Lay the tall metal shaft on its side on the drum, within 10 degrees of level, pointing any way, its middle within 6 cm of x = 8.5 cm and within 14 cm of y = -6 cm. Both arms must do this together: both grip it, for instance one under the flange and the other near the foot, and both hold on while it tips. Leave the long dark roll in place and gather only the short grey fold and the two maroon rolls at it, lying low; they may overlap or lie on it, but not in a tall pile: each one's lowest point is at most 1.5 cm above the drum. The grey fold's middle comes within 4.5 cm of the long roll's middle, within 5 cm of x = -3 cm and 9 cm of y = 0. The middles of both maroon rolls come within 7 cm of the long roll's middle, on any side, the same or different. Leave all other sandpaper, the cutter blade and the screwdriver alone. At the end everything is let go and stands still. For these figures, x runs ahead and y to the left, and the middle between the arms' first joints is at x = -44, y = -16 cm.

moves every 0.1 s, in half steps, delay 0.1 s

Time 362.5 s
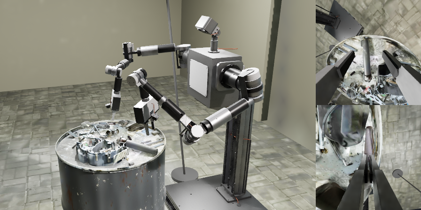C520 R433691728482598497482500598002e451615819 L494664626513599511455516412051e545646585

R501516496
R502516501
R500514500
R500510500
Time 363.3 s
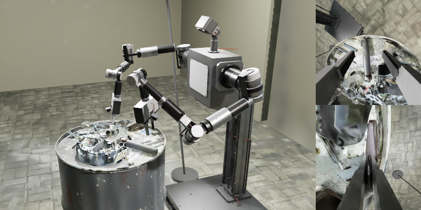C520 R433696728482598497482500598002e451618819 L494664626513599511455516412051e545646585

R500508500
R499508502
R502508501
R502508501
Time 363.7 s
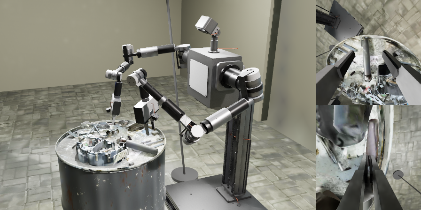C520 R433697727482598496481500598002e451618819 L494664626513599511455516412051e545646585

R499508502
R499510502
R500500500
R500500500
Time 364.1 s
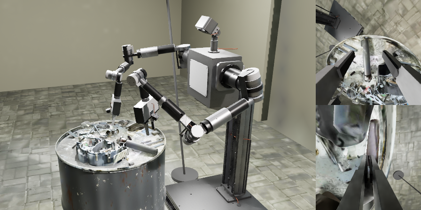C520 R433697727482598496481500598002e451619818 L494664626513599511455516412051e545646585

R504516501
R503502499
R502498501
R501498503
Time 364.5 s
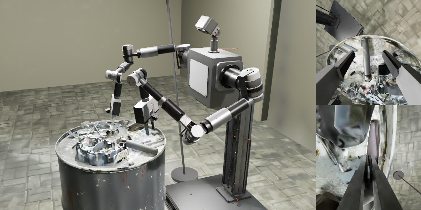C520 R433697727482598496481500598002e452618817 L494664626513599511455516412051e545646585

R499498502
hold
R500500494500512500500
R502500490500526500500
R501502485500530500500
R501500481500532500500
R501502481500534500500
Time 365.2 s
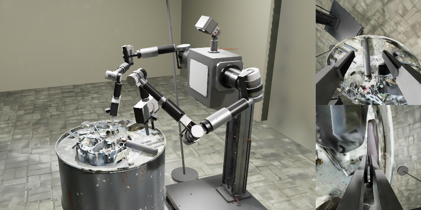C520 R433697725481598501504499600003e452619813 L494664626513599511455516412051e545646585

R500500483500532500500
R500500489500518500500
R500500496
R500490500
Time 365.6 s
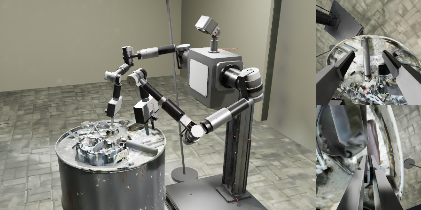C520 R432697723481598504518500598003e452619809 L494664626513599511455516412051e545646585

R502480501
R505476504500492500531
R510476508500482500531
R509476505500488500507
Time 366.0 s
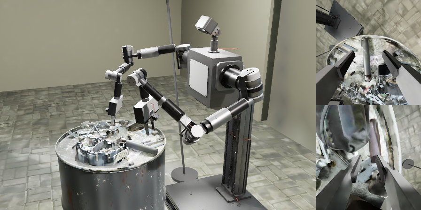C520 R435694722482598502511500599034e452618809 L494664626513599511455516412051e545646585

R504476506
R501484503
R497494501
R500500500
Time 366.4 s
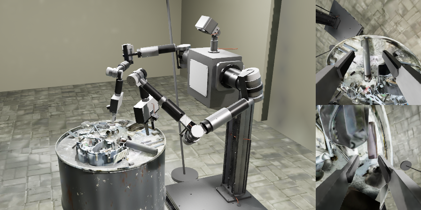C520 R435691723482598502509500600033e452616811 L494664626513599511455516412051e545646585

hold
R499506504500498500500
R496512505500494500500
R495514507500490500500
R497516507500490500500
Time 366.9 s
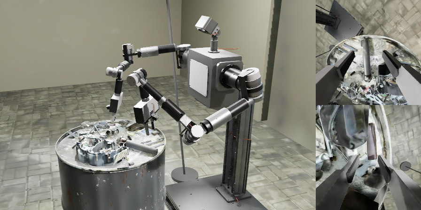C520 R435692724482598501505500600033e452616812 L494664626513599511455516412051e545646585

R497516507500492500500
R497516507500492500500
R499514504
R499514502
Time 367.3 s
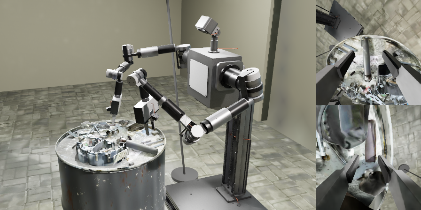C520 R435695725482598500500500600033e452618813 L494664626513599511455516412051e545646585

R500512500
R500510500
R502508501
R501508503
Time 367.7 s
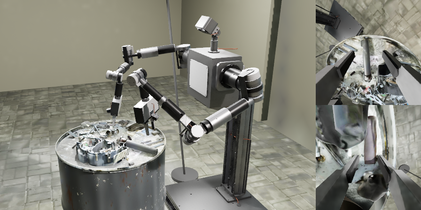C520 R435697725482598500500500600033e452619814 L494664626513599511455516412051e545646585

R499506502
R500508500
R500508500
R500508500
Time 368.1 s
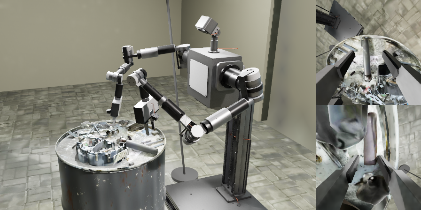C520 R435698725482598500500500600033e452619814 L494664626513599511455516412051e545646585

R500508500
R500500500
R500500500
R500502500
R499498502
R501498503
R501498503
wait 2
R500498500
R500498500500500500467
R500500500500500500467
R500500500500500500480
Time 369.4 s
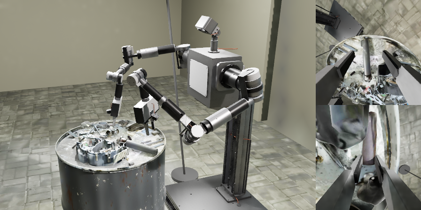C520 R435698725482598500500500600021e452619814 L494664626513599511455516412051e545646585

R500500500500500500480
R500500500500500500480
R500496500500510489490
R500490500499520480490
R498482499498514471490
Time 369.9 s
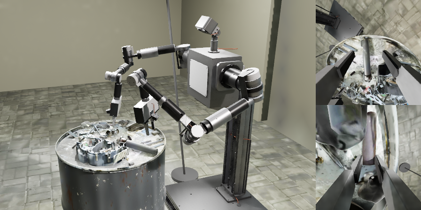C520 R434697725489599501507500600020e452620813 L494664626513599511455516412051e545646585

R498480499496504464490
R498478499497500463490
R500478500497500463490
R508472497497502463490
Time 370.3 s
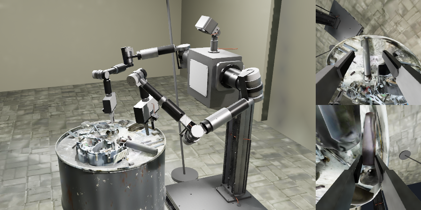C520 R434693726516599499508499600020e452621810 L494664626513599511455516412051e545646585

R512468496497502463490
R533456493497502480490
R550446493
R543420495500498513490
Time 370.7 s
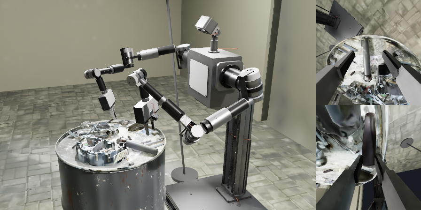C520 R442685725533594498509499600020e453619807 L494664626513599511455516412051e545646585

R531396497503498527490
R515432499501498520490
R503480499
hold
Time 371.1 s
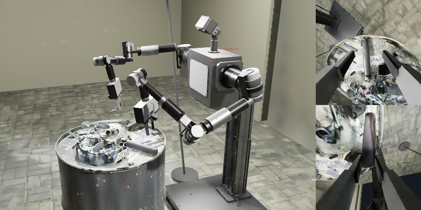C520 R446670724522598499508500600020e452612810 L494664626513599511455516412051e545646585

hold
hold
R508508486499496502490e502500488
R536524445500482511490e507498453
R572542399498466523490e516496412
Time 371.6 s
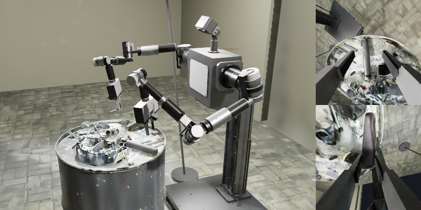C520 R448673720518598500504499600020e453612804 L494664626513599511455516412051e545646585

R611554364495450530490e530492381
R638560355494442532490e542490366
R653558361492438531490e555488365
R652550382491440529490e558488381
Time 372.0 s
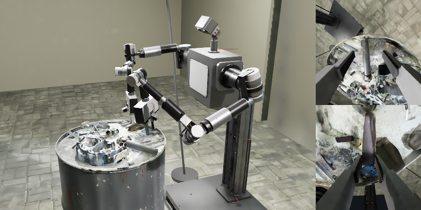C520 R474686691496600497464501593020e460611782 L494664626513599511455516412051e545646585

R629538414492450522490e552490408
R583522450495468513490e534494444
R538508480498488506490e516498476
R505502498
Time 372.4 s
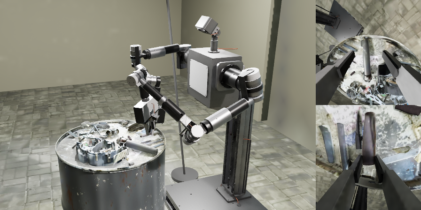C520 R494691678486599490442500581020e468610767 L494664626513599511455516412051e545646585

R500500500
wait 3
R500506500
R500514500
R500518500
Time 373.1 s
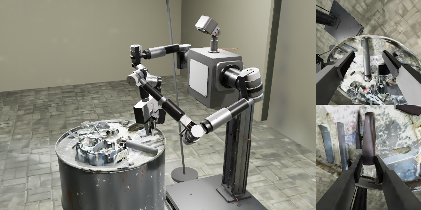C520 R493692678485598490442500581020e468610767 L494664626513599511455516412051e545646585

R501520498
R499520497
R498518499
R500516500e499526502
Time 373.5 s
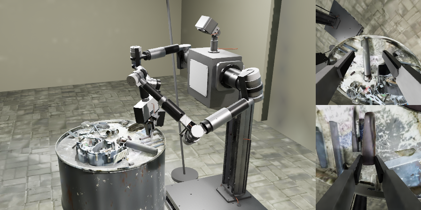C520 R492696678485598490443500582020e468612767 L494664626513599511455516412051e545646585

R502514501e501526503
R504512500
R500508500
R500504500500500500514
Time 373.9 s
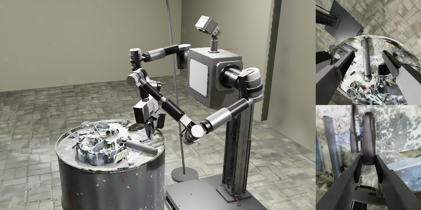C520 R492698678485598490443500582020e468615767 L494664626513599511455516412051e545646585

R500500500500500500506
hold
hold
hold
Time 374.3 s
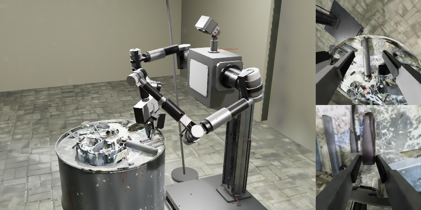C520 R492698678485598490443500582026e468615767 L494664626513599511455516412051e545646585

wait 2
R500476500
R500450500
R482434519500500500525
R466428539500500500525
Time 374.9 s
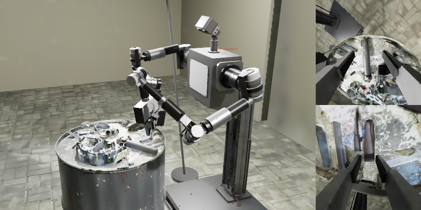C520 R493690679486599490442500581045e467612769 L494664626513599511455516412051e545646585

R456426548499500502506e467470554
R458426548e469470554
R459426546
R456426548
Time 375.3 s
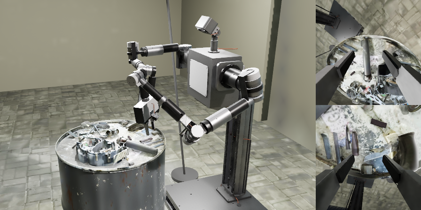C520 R484675690485598490442499581051e461604779 L494664626513599511455516412051e545646585

R462432543
R466438539
R479464522
R492490505
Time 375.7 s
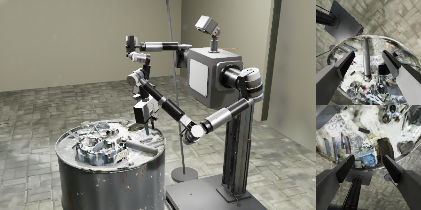C520 R476663698485598490443499582051e458598787 L494664626513599511455516412051e545646585

hold
hold
hold
hold
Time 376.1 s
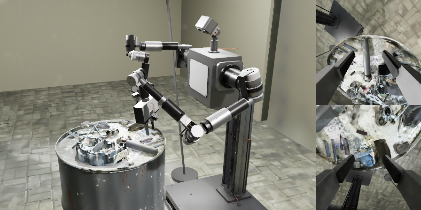C520 R476663698484598490443499582051e458597788 L494664626513599511455516412051e545646585

hold
hold
hold
hold
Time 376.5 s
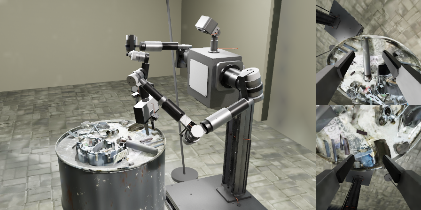C520 R476663698484598490443499582051e458597788 L494663626513599511455516412051e545646585

hold
hold
hold
hold
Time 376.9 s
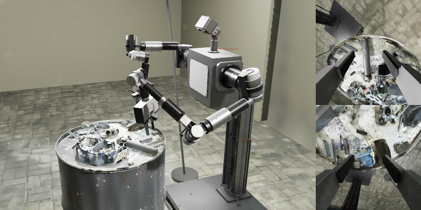C520 R476663698484598490443499582051e458597788 L494663626513599511455516412051e545646585

hold
hold
hold
hold
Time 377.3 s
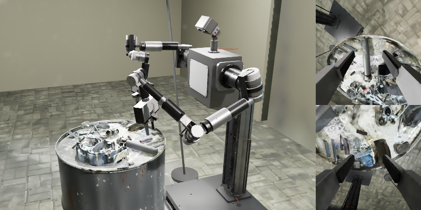C520 R476663698484598490443499582051e458597788 L494663626513599511455516412051e545646585

done
